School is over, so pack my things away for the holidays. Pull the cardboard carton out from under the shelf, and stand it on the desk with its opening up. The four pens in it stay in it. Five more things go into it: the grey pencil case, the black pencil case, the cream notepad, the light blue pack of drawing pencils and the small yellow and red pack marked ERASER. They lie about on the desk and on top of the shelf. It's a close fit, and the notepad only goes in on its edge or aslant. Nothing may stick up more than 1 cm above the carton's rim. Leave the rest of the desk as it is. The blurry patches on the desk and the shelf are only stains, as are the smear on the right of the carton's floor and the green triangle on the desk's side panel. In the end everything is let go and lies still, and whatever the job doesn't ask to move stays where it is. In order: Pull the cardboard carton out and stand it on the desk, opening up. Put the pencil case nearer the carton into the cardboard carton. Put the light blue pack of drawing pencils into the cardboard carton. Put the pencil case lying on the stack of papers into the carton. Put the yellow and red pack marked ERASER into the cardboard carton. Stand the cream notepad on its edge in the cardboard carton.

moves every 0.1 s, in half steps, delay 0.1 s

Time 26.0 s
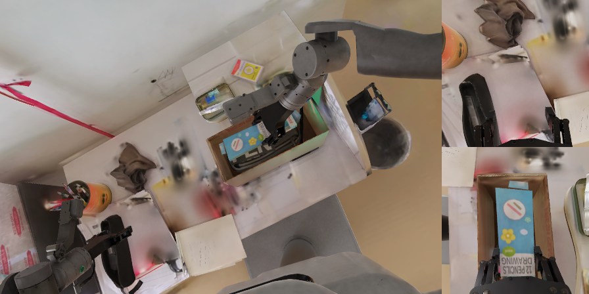C571 R481675293451584478460501592048e588596287 L379690235500594534598494517072e389589144

R498498504 L471514464497486501500e507478495
R497498501 L461520452496484503500
R499498502 L457520451496482505500
L469516463496486503500
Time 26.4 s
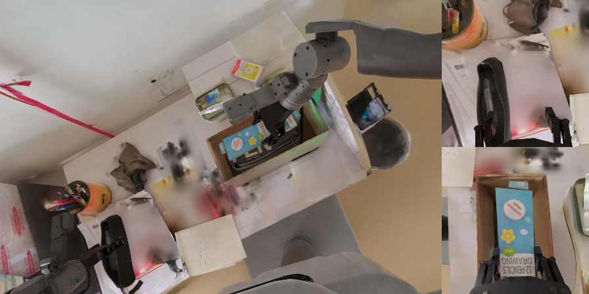C571 R481675293451584478460501592048e588596286 L372693227494594532596497528072e391586142

L475512473497488501500
L477512474497490501500e498482504
L480510477497492501500e497480505
L484508479497494501500
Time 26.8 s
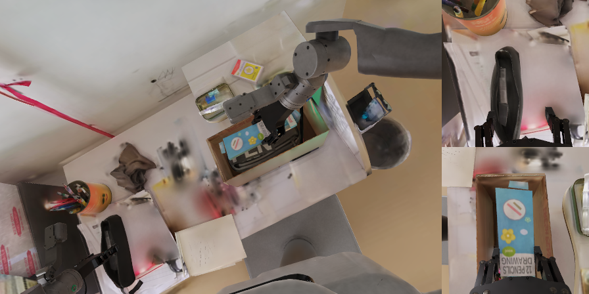C571 R481675293450584478460500592048e588596286 L367695222490595531593498536072e392585141

L487506485499494502500
L491506487
L494504490498496499500
L494504490
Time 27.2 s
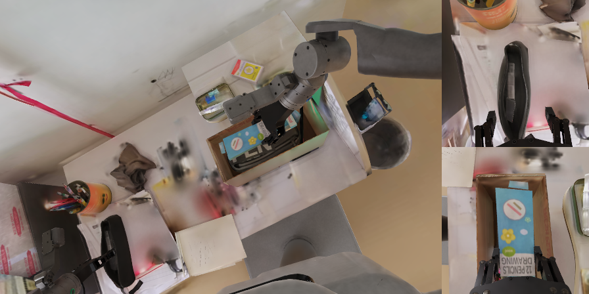C571 R481675293450584478460500592048e588596286 L364697219488595529592500539072e392583141

L494504490499498502500e496486509
L494504490e496484509
L495504491498498499500
L497502496
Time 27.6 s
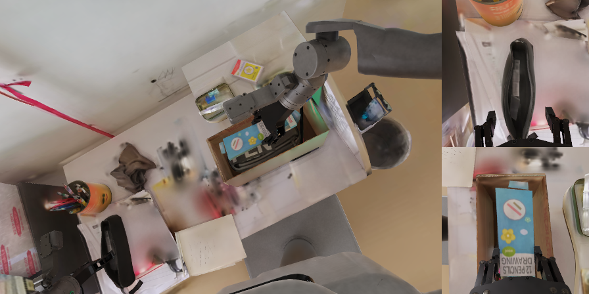C571 R481675293450584478460500592048e588596286 L362697217487595528591501541072e392582142

hold
hold
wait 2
R503522493 L502520501
R506546487 L502538501
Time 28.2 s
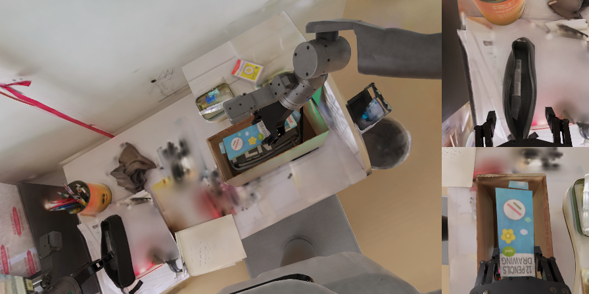C571 R481676293450584478460500592048e588597286 L362698217487595528591500542072e391582143

R506566487 L501546498
R503574495 L501546498
R502554496 L501534498
R504554497 L501532498e480502528
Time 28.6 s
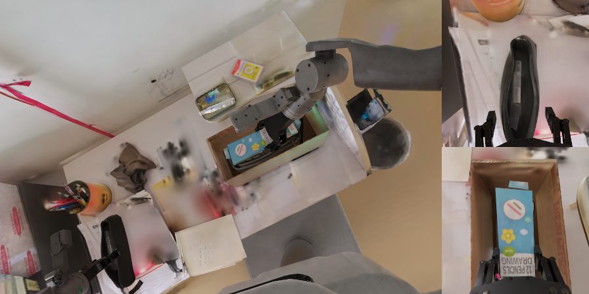C571 R481687291450584478460500592048e586602286 L362706217487595528591500541072e387584147

R500566500 L498538499e477504533
R502556496e491536496 L500532496
R502544496e494532495 L500528496
R498542499 L499528497
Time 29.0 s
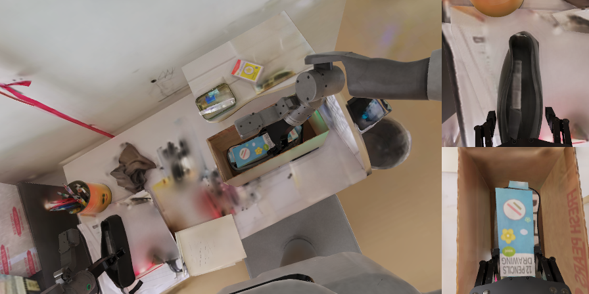C571 R482698291450584478460500592048e584607286 L362713217487595528591500541072e384585152

R500532500 L499522497
R501518498 L499512497
R500506500502500501515 L500504500499500502460
R500504500500500500515 L501502498499500502460
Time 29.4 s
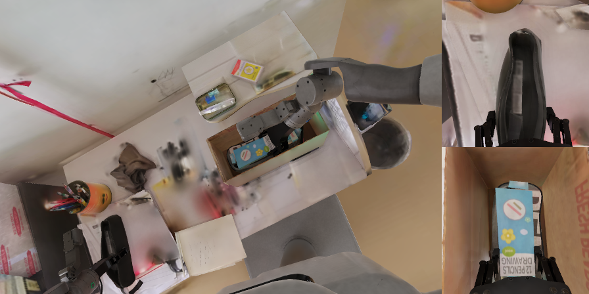C571 R482703291450584478460500592048e583610286 L362716217487595528591500541065e382587155

R501502498500500500513 L503502499500500500460
L501502498500500500460
L501502498500500500460
L501502498500500500460
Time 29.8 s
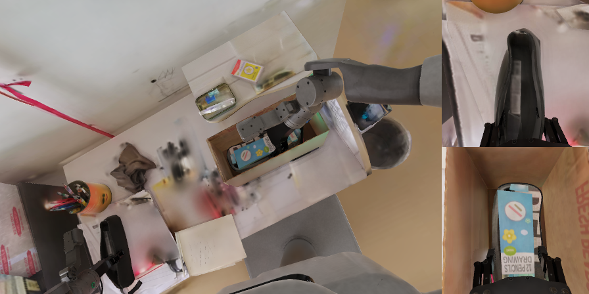C571 R481703291450584478460500592062e583610286 L362716217486595528591501542045e383587155

L501500498500500500460
R500466500 L506464510
R500428500 L512428521501502498490
R495396506 L529414554505512498490
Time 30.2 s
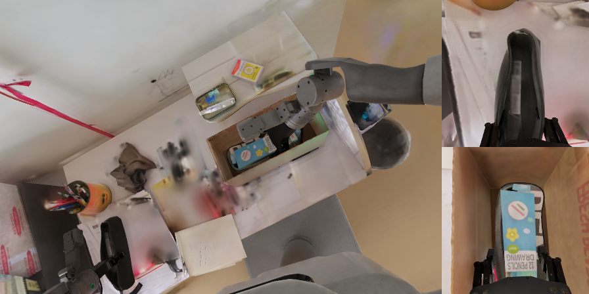C571 R482699290451584478460501592062e585608286 L363712217488596526591500541045e384586153

R495386506 L551420569506522496490
R494402517502502501500 L555438566507524495490
R494422526501506503500e514488494 L544454557506520496490e497492507
R495432529501508503500e514496494 L543462549504518495490e494492513
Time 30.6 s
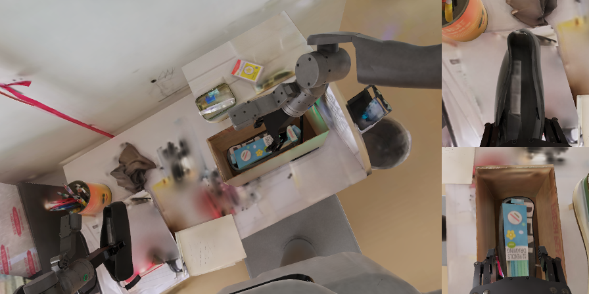C571 R482682291450584478461501592062e588601286 L372700227494595530596496529045e387584149

R497456516 L533476533502514496490
R496468531498510504500 L533474533504514497490
R495468553497518505500 L540468541504518495490
R494464568497522505500 L548462552505520494490
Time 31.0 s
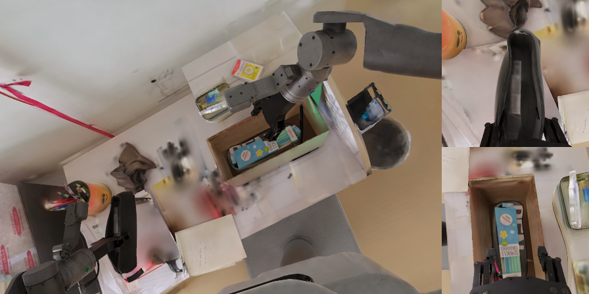C571 R481671298447583481468501595062e590600285 L381694235502595531598493517045e385583151

R496474545498514504500 L529472536504514497490
R495478547498514504500 L531472537504514497490
R493474556498520504500 L542468542504518497490
R492470567498522504500 L550462553507520495490
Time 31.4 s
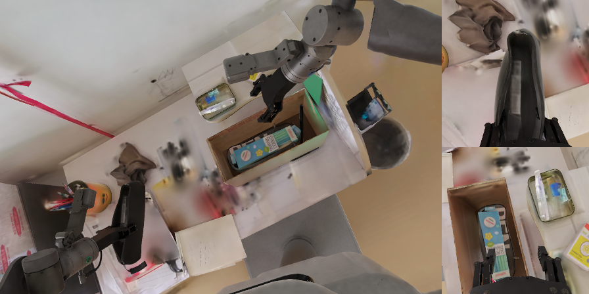C571 R481667307443581484478503597062e590600285 L388689240507595531599490507045e384585153

R493478543498514504500 L531472537504514495490
R493482541500516504500e496512500 L529474536504514497490
R493482548498520504500e493516501 L542468542504518497490
R493482552496522503500 L552462549506520496490
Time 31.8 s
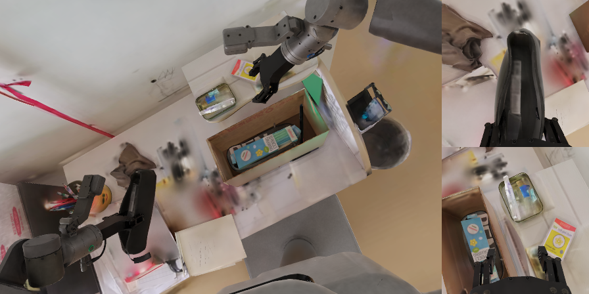C571 R479662319440579493493504600062e589601285 L397683249515594531599486493045e381587157

R492486534499514502500 L534474536505514498490
R492492530500514500500 L535476534504514497490
R492494534498520499500 L545472540504518497490
R493492539500522500500 L554466548506522496490
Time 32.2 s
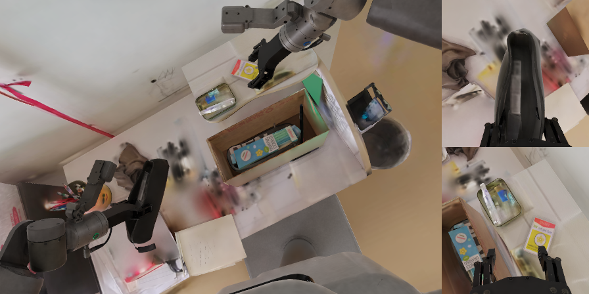C571 R478660327439579500506505600062e588602286 L406679256521593531597484481045e379590163

R493494523500514500500 L535476533504514497490
R493500514501512498500 L535478533503514499490
R491504518502518496500 L545476540504518500490
R490504517499518497500 L557472547505522498490
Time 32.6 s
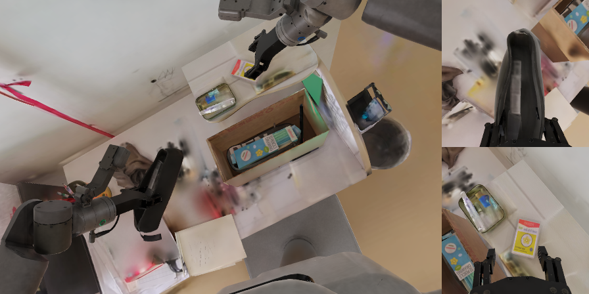C571 R478660333441580509520503598062e586604286 L415674262527592529594482469045e376593171

R491502509498510499500 L536480531503514499490
R494504508501512498500 L538480532504514500490
R493506510502516496500 L549480537504518502490
R488506506500514496500e484504506 L560478542506522501490
